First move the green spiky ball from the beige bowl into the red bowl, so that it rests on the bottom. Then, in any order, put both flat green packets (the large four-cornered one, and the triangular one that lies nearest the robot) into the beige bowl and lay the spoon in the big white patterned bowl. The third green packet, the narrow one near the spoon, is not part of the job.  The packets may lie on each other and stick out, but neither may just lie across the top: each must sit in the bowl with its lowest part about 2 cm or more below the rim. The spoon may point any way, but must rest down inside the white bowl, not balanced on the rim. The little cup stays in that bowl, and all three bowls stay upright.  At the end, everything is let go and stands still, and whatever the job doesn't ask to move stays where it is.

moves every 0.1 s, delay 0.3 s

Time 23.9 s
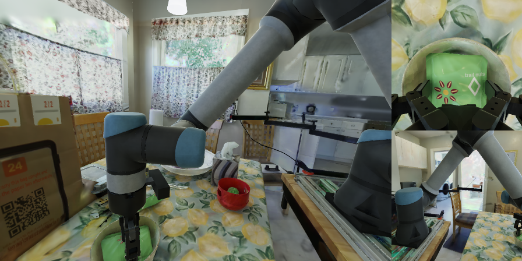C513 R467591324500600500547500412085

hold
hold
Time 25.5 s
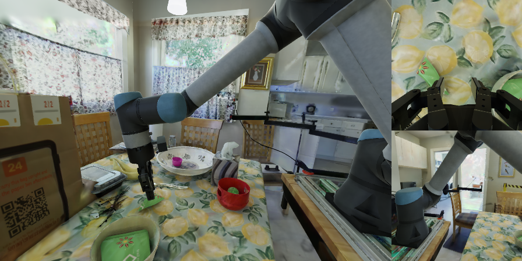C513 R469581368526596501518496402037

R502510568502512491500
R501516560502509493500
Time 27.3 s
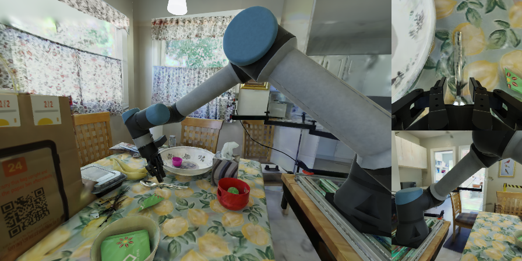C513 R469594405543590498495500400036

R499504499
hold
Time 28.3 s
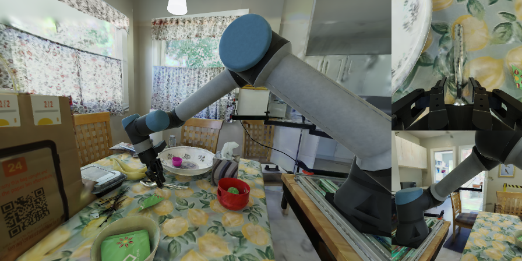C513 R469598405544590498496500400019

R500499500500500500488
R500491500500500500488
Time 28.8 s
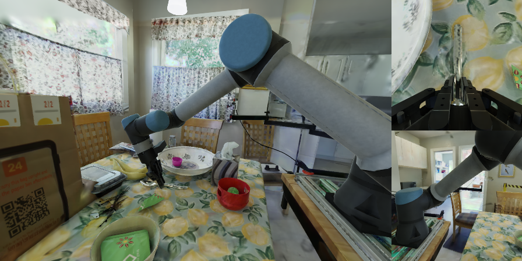C513 R469597404544590498496500400013

R499426501500485500490
R499421501500480501490
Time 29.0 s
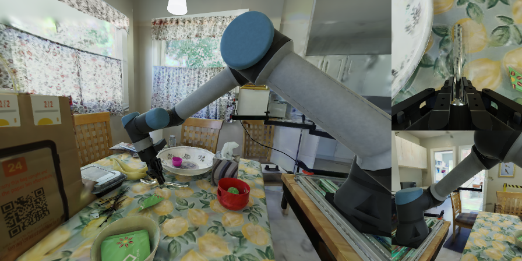C513 R469593404544590498496500400013

R499417503500475501490
R500416504501473501490
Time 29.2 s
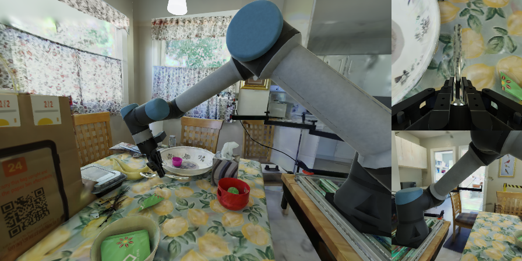C513 R469581404544590501504499400013

R509423516501471500490
R517430528500470500490
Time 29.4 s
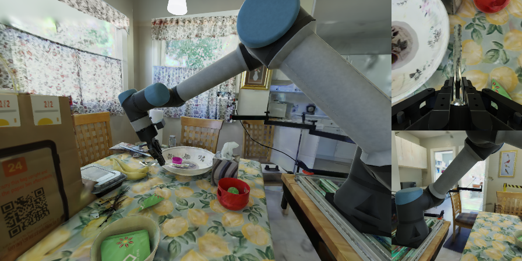C513 R469566405543590508519499402013

R530455547500469500490
R537474559500470500490
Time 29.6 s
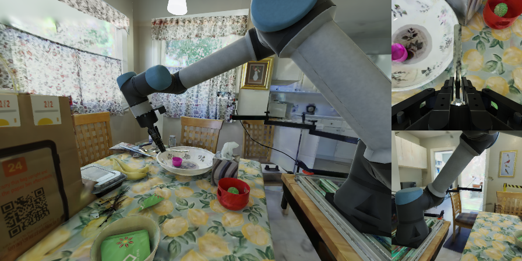C513 R469552406541590516537500407013

R540507563501471500490
R537526560500471500490
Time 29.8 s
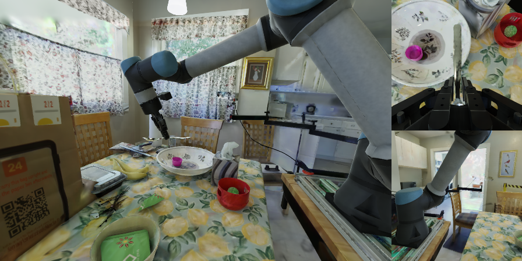C513 R474542413537590523554499416013

R527552547500474500490
R520563537500476500490
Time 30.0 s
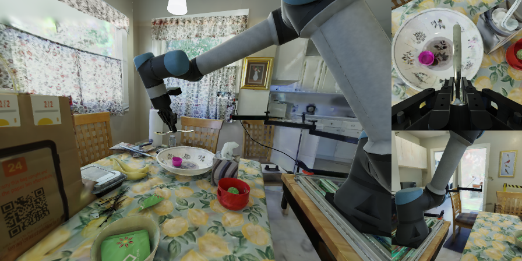C513 R481541425532590530569500428013

R512568525500482500490
R511565520500486500490
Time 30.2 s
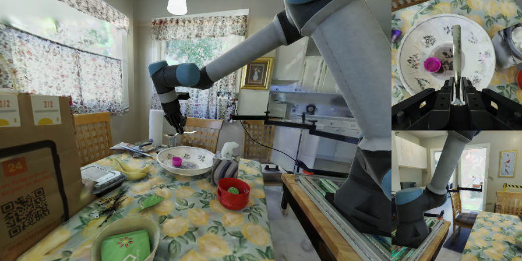C513 R487549434526590535581500441013

R508548514500493500490
R507534509
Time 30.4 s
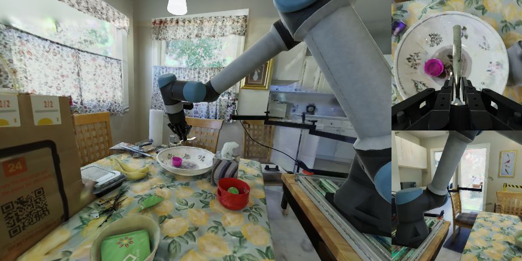C513 R489562439521590538588500452013

R504516504
R503509502
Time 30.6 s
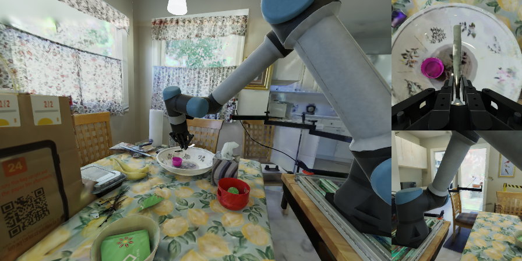C513 R490572442518590540591500458013

R502503501
R502502501
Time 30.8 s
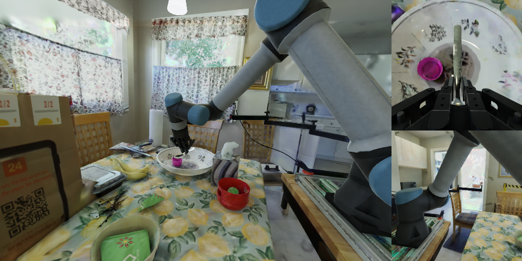C513 R491575443518590540591500458013

R502502501
R502502501
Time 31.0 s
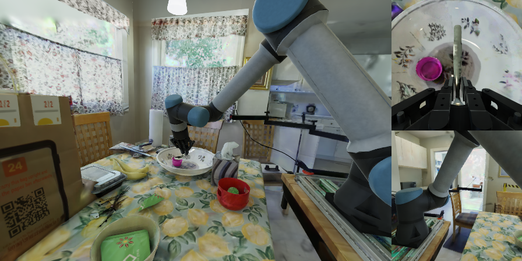C513 R491576443518590540591500458013

R501501500
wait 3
R503502504
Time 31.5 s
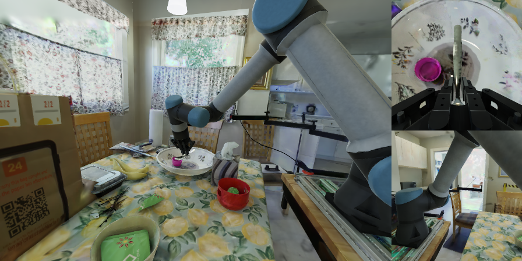C513 R491576443518590540591500458013

R507505509
R508518512
R507530512
R504534509
R504529507
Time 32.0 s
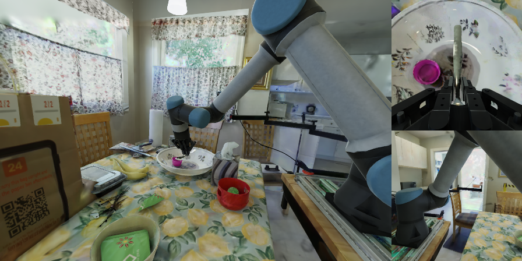C513 R493578445518590540591500458013

R503520505
R502515505
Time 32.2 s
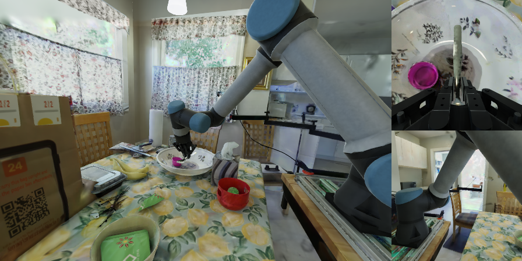C513 R494585447518590540591500458013

R501508503
R500504502
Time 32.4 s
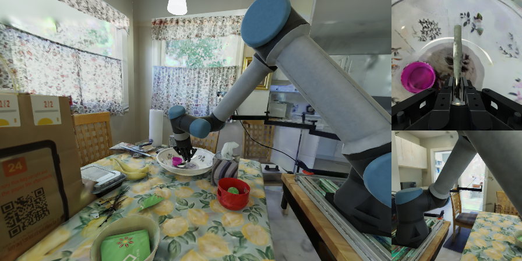C513 R494589448518590539591500458013

R499501501500500500516
R499501501500500500516
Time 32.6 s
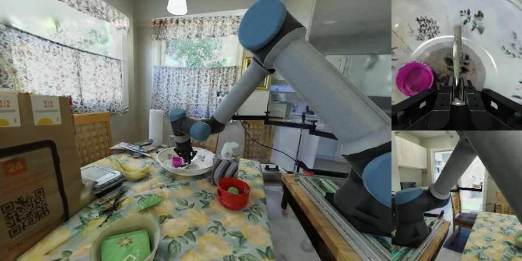C513 R495591448519590539591500458013

R499500501500500500516
R499499501500500500506
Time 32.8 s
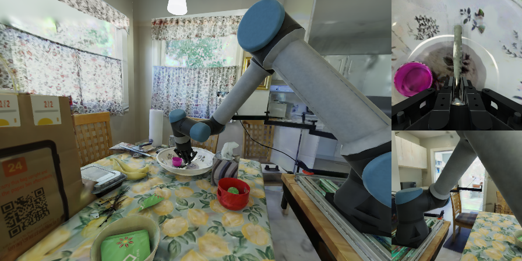C513 R495591449519590539591500458013

hold
hold
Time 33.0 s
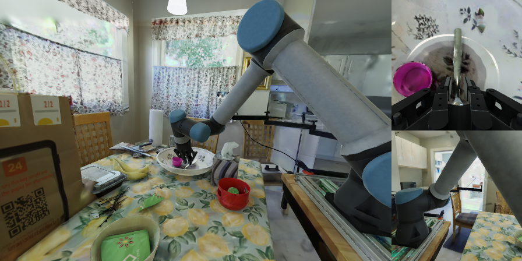C513 R495591449519590539591500458029

hold
R499494499
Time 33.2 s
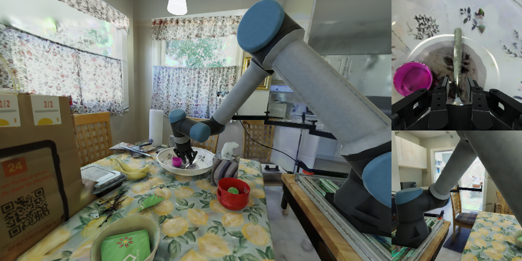C513 R495591449519590539591500458028

R499488498
R497472492
R495460487
R493448475500500501540
